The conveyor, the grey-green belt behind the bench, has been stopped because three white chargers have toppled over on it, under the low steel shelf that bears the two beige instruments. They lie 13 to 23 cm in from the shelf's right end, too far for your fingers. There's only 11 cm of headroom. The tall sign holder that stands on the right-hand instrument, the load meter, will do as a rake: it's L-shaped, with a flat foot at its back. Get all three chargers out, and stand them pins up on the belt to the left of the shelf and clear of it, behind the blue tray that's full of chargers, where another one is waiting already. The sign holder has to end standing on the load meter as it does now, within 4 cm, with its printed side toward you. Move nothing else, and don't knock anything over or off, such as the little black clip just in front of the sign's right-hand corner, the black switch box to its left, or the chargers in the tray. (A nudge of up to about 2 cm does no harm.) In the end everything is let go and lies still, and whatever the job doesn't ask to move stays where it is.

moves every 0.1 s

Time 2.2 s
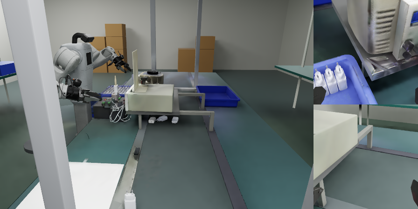C518 R426581535593526527528500404082e322593575 L440583738571559463454500411083e332583731

R511499501499498501500
R523498501498496503500
R543495503496492504493e511487451
R557494504495490506493e522481437
R562496507494487508491
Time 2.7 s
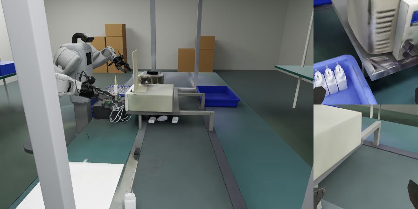C518 R445580536587535536539497408075e330588556 L440583738571559463454500411083e332583731

R564494505494487506494
R565491506494488506492
R564487509495488506494
R556478516495487506492
R549471520495487506495
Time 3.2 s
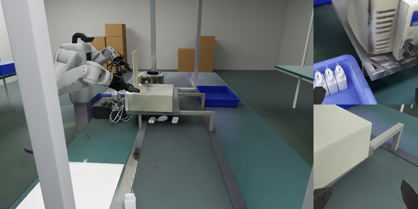C518 R476572542572548551560494420063e356569530 L440583738571559463454500411083e332583731

R532461528494488506495
R516455533494488506500
R497450538495487505500
R485447539495486505500
R479444540495486503500
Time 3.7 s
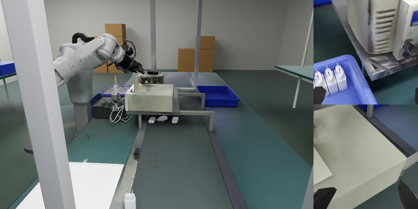C518 R477550560552560561578496437060e372548523 L440583738571559463454500411083e332583731

R475447541497486502500
R473448540497487502500e515468500
R473450539497487503500e504449498
R473456532497488504500
R474457530497489504500e494442503
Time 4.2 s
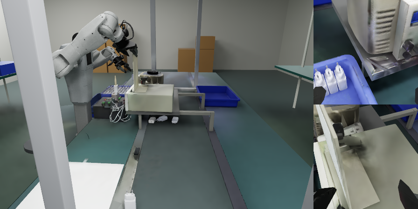C518 R465530579535565568589499455060e379534523 L440583738571559463454500411083e332583731

R478463523498491503500e492449504
R482470517498493502500e491457505
R490481507498497500500e492474504
R497493500
hold
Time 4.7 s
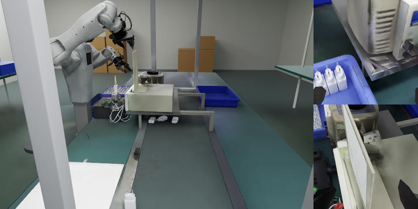C518 R460521584528567569593500462060e377520525 L440583738571559463454500411083e332583731

hold
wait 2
R504505505500495500491
R508510510500490500491
R511517516500486501481
R512519518500484501485
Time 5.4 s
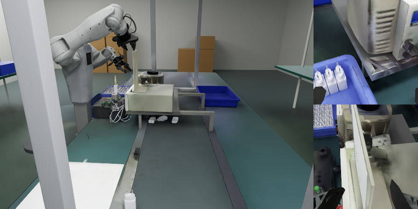C518 R463525589517566573598499478042e382518527 L440583738571559463454500411083e332583731

R509519517500487502479
R505516514499492501486
R502513512500494501483
R501511511500494501489e506493505
R501507506500497500478e502493503
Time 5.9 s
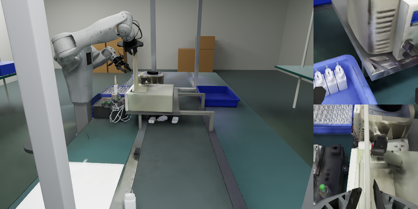C518 R465532596506566574600500492011e388514530 L440583738571559463454500411083e332583731

R501502501499500500483
R500500500500500500495
hold
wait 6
R500491499500505500496
R500482497500510500496
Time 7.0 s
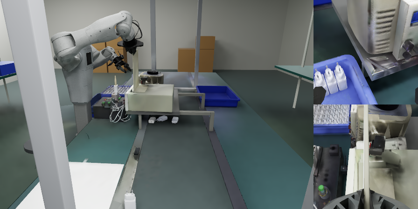C518 R465530596509567574599501487004e387513530 L440583738571559463454500411083e332583731

R506478486500515500496
R512479478501518501496
R524480463502524503496
R531481452503529504496
R534484444504532505496
